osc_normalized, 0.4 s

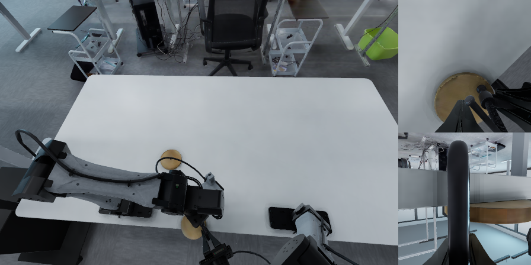R -67 9 33, 82 46 -33, -50 87 -2, 13. L -2 35 92, 1 -19 -98, -69 -71 13, 0. Camera -81 1 723, 50 8 -86, 8 -100 -4

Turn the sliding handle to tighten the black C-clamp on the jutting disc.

[0.000, 0.000, 0.000, 0.000, 0.000, 0.000, 1.00, -0.072, -0.136, -0.004, -0.003, -0.005, 0.002, 1.00]
